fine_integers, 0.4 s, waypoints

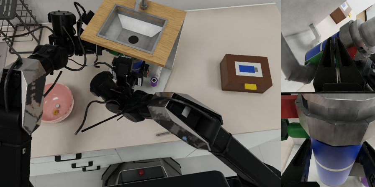R 456 -14 144, 89 -42 -15, -42 -91 1, 56. L 494 34 193, 9 -96 -25, -69 -24 68, 0. Camera 54 20 763, 41 -6 -91, -14 -99 0
45578,-1431,14359,21379,-4600,18262,5605,49430,3412,19268,17554,-6369,6178,0

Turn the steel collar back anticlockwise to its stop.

45593,-1414,14362,21364,-4629,18309,4432,48061,3608,19590,17284,-6810,5938,0
